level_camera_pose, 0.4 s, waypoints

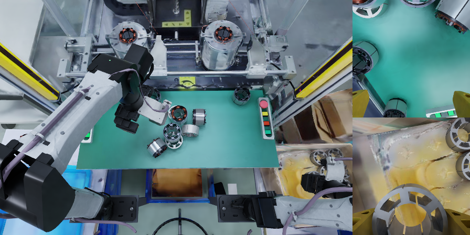R 489 793 44, 2 94 35, 99 3 -13, 60. L -121 603 234, 1 100 3, -33 3 -94, 85. Camera 944, -1 94 34, 100 1 0
R622698261502594535599503487060 L470651308501600503467503406085

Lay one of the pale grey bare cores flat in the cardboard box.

R638712257507592538598501480019 L494645313502600502422502438086
